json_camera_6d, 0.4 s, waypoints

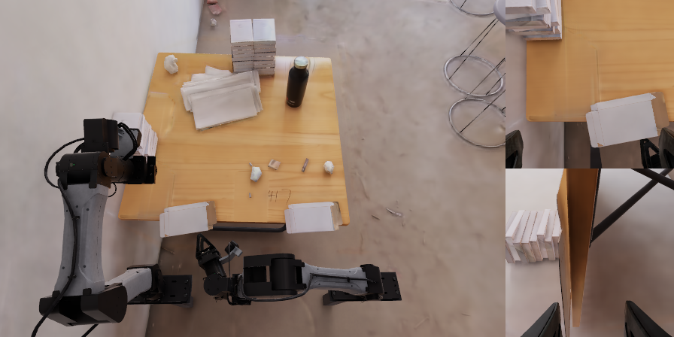R -166 235 1009, -42 -77 47, 10 48 87, 42. L -303 4 798, 0 2 100, 100 1 -1, 89. Camera 986, -1 -47 -88
{"right": {"position": [-0.166, 0.235, 1.009], "rotation": [0.902, -0.412, 0.127, 0.096, 0.480, 0.872], "gripper": 0.042}, "left": {"position": [-0.303, 0.004, 0.798], "rotation": [0.014, -1.000, 0.017, 1.000, 0.014, -0.005], "gripper": 0.089}}

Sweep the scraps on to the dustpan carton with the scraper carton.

{"right": {"position": [-0.178, 0.231, 1.004], "rotation": [0.919, -0.363, 0.156, 0.039, 0.475, 0.879], "gripper": 0.041}, "left": {"position": [-0.303, 0.003, 0.798], "rotation": [0.019, -1.000, 0.019, 1.000, 0.019, -0.002], "gripper": 0.089}}
